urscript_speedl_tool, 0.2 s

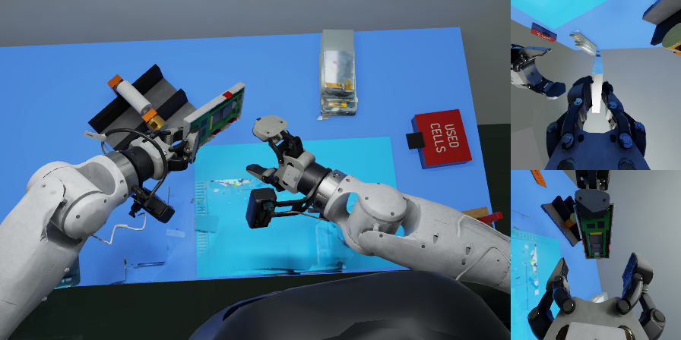R -5 805 256, -80 19 56, 15 -85 51, 103. L -113 804 270, 61 56 57, -77 25 58, 14. Camera 1005, 0 97 25, 100 0 0

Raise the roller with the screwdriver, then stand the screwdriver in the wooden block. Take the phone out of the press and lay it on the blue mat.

speedl(in_tool([0.007, 0.005, 0.029, 0.03, 0.03, -0.09]), a=5) # right
rq_move(35) # right
speedl(in_tool([0.000, 0.000, 0.000, 0.00, 0.00, 0.00]), a=5) # left
rq_move(255) # left
